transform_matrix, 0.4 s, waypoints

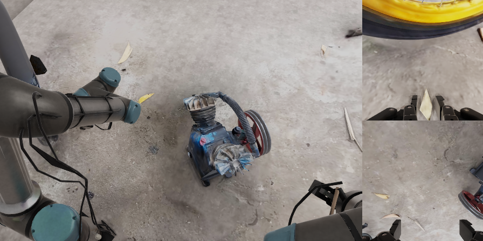R 373 -316 429, 50 -2 -87, 3 100 -1, 87. L 343 567 14, -38 39 -84, 72 70 0, 30. Camera 37 -134 1011, 46 31 -83, 55 -83 0
right matrix: -0.867 0.032 0.498 0.373 0.024 0.999 -0.024 -0.316 -0.499 -0.009 -0.867 0.429; gripper: 0.087
left matrix: -0.584 0.716 -0.382 0.343 0.602 0.698 0.388 0.567 0.545 -0.003 -0.839 0.014; gripper: 0.030

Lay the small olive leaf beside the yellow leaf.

left matrix: -0.584 0.716 -0.383 0.343 0.602 0.698 0.387 0.567 0.544 -0.004 -0.839 0.015; gripper: 0.000
